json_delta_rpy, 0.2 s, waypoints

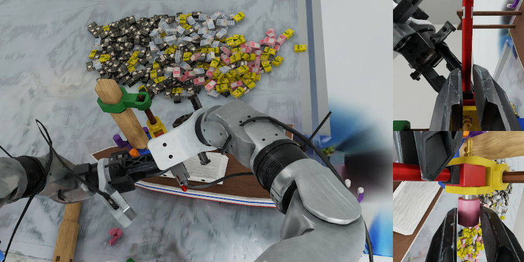R 363 2 166, 37 65 -66, 60 37 71, 19. L 306 16 165, 28 -96 0, 1 0 -100, 9. Camera 0 -198 717, 53 25 -81, 14 -97 -21

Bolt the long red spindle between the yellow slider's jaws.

{"right": {"position": {"x": -9.6, "y": 11.4, "z": 1.7}, "rotation": {"roll": 0.6, "pitch": 0.1, "yaw": 1.2}, "grip": 0.00}, "left": {"position": {"x": 0.3, "y": 0.2, "z": 0.0}, "rotation": {"roll": 0.0, "pitch": -0.1, "yaw": 0.0}, "grip": 0.00}}
